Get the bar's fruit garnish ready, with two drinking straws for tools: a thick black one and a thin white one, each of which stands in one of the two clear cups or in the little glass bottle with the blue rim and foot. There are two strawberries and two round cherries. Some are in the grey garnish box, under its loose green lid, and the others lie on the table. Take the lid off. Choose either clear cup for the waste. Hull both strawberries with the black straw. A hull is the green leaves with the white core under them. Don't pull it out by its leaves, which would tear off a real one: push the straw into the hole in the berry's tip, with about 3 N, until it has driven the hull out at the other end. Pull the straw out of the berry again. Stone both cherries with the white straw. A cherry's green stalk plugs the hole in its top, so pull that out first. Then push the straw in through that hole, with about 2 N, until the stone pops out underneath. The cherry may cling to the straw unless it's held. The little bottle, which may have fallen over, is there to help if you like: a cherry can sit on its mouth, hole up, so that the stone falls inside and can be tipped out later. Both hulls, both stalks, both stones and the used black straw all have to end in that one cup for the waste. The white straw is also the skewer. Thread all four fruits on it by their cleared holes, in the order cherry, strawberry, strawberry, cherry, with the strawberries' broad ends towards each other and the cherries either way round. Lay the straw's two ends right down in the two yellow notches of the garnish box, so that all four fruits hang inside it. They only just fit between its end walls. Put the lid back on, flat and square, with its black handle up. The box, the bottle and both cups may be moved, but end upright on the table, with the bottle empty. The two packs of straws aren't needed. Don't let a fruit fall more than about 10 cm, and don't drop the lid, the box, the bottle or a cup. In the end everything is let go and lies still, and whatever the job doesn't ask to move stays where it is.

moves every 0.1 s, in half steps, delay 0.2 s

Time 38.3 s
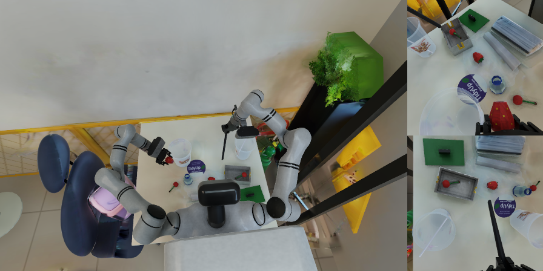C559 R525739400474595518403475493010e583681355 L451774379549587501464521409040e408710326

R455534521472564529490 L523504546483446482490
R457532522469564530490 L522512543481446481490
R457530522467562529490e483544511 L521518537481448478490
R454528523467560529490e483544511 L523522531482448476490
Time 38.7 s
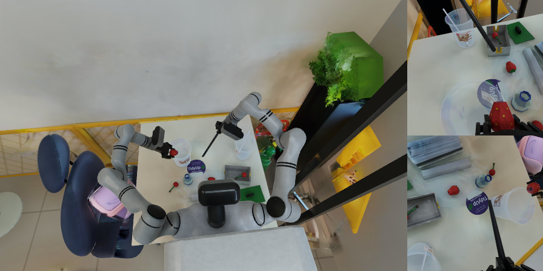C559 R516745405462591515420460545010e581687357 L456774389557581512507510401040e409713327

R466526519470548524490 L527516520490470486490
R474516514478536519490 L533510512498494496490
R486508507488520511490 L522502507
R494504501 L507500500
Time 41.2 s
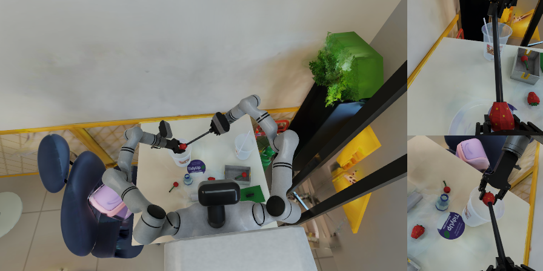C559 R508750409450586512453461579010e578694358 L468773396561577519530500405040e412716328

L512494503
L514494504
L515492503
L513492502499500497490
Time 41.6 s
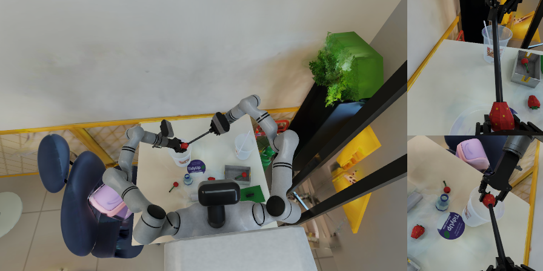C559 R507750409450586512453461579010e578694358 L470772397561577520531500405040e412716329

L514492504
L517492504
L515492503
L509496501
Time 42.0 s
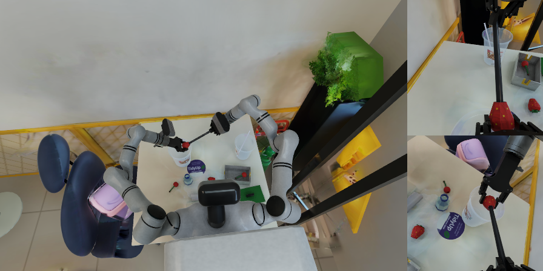C559 R507750409450586512453461579010e578694358 L473771397562576520531499405040e413716330

L506498502
L504498501
hold
hold
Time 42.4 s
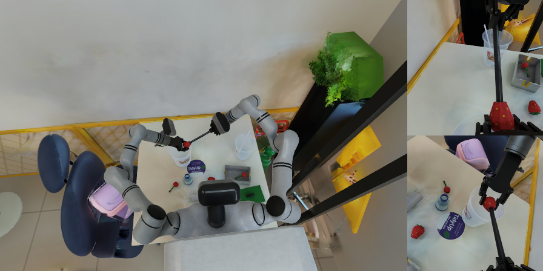C559 R507750409450586512453461579010e578694358 L473770398562576520531499405040e413716329

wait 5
L484508495
L469518489
L444532483
L430538479
L428514456487486516490
L433486435478478531490
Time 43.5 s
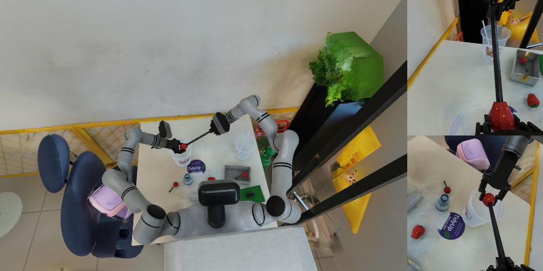C559 R507750409450586512453461579010e578694359 L465776395562576520530500405040e409716326

L426492423480484537490
L416516419479484539490
L423554431480486537490
L433582449484490535490
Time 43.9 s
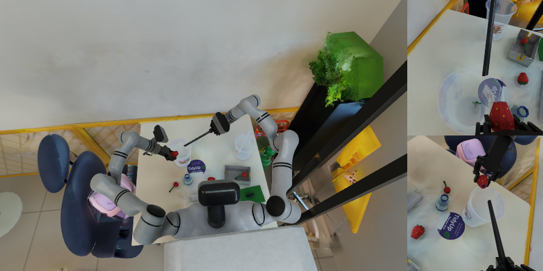C559 R507750409450586512453461579010e578694359 L451776379540591513545493411040e403711320

L450604470488494533490
L467612488490498530490
L485614505493502526490e545560537
L492614516493502526490e560564544
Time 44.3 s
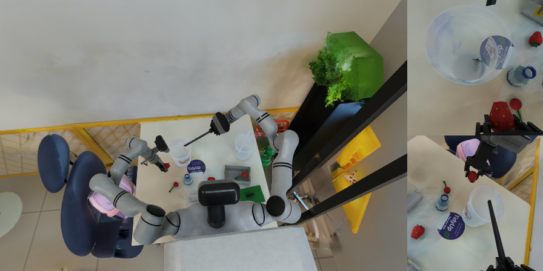C559 R507750409450586512453461579010e578694359 L440796372516599505551496414040e405714320

L504592512494502517490
L509568508499502509490
L502546504
L500532500
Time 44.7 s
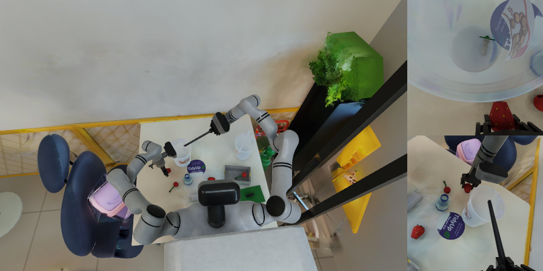C559 R507750409450586512453461579010e578694359 L439815374503600502550500413040e413723326

L497516501
L497504498
L496500499500500500519
L496500499500500500519
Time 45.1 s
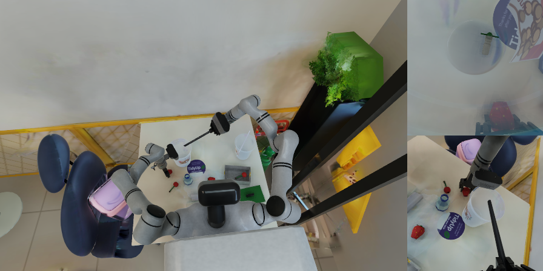C559 R507750409450586512453461579010e578694359 L440819374503600502550500413040e415726327

L496500499500500500516
L494500501
L496500502
L496500502
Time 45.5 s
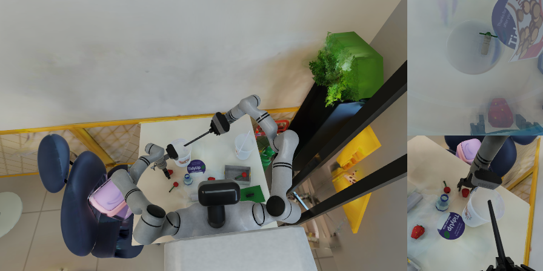C559 R507750409450586512453461579010e578694359 L440819374503600501549500413057e415726327

hold
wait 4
L498480499
L498462499
L504434491506510494500
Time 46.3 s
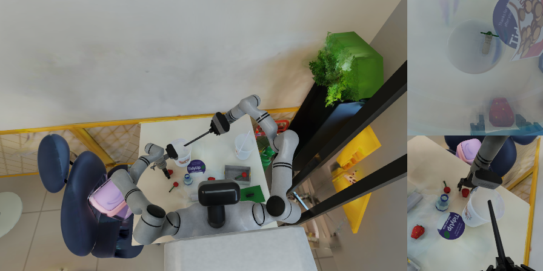C559 R507750409450586512453461579010e578694358 L439818374503600502550500413057e413724326

L512414482510520488500
L543424466511522486500
L578440457511524486500
L607460457508524488500
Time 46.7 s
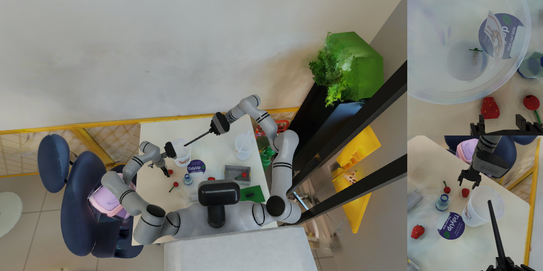C559 R507750409450586512453461579010e578694358 L445802371511599508539503408057e408720323

L612474468505518492500
L623488475503518495500e549528542
L625498481502516497500e568532554
L631508485499516497500
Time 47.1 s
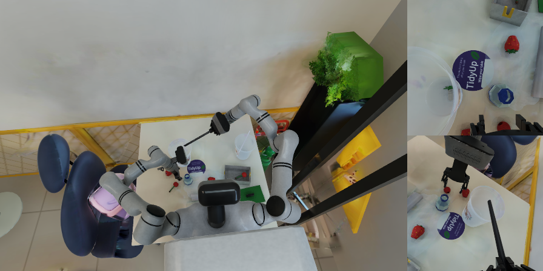C559 R507750409450586512453461579010e578694358 L468796365519598510527505404057e411720325

L628516490498516499500
L624534497494514501500
L618548502492514502500
L583552501494510501500
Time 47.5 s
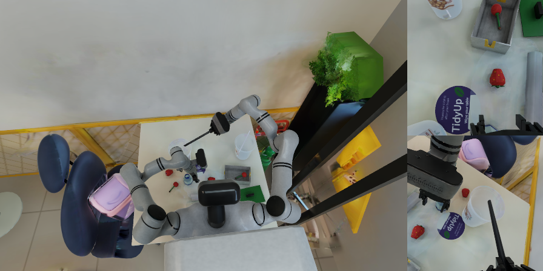C559 R507750409450586512453461579010e578694358 L493800363521598507518503402057e428725335

L546552499496506502500
L516532498
L508508498
hold
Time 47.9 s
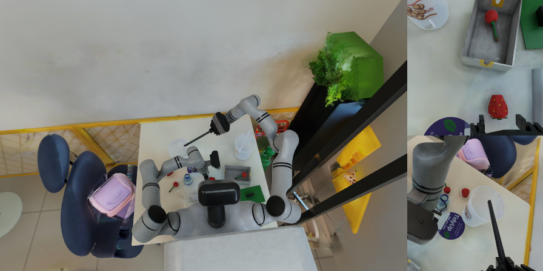C559 R507750409450586512453461579010e578694358 L505809364519598503513500401057e441729339

hold
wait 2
L502516497
L505530496
L503526495
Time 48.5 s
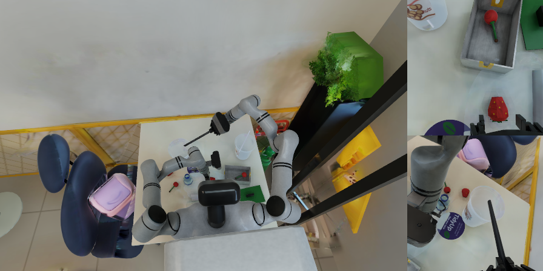C559 R507750409450586512453461579010e578694358 L505810364520598503513501401057e442729339

L504520498498498499500
L501520498
L501520496
L502516497
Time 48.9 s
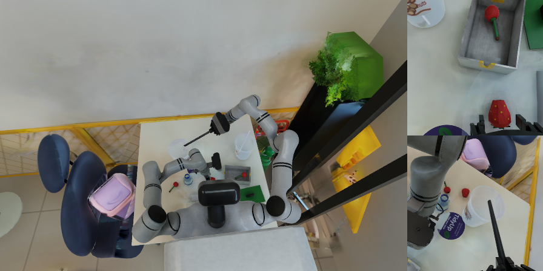C559 R507750409450586512453461579010e578694358 L506815364520598503514500401057e443732338

L501512498
L501512498500498500500
L501516498
L501516498
